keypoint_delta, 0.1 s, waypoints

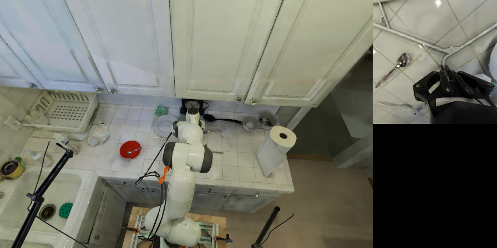R 40 1274 737, 0 100 0, -73 0 68, 7. Camera 1291, 0 82 57, 100 0 0

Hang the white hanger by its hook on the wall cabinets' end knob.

R490431447515498530525498522
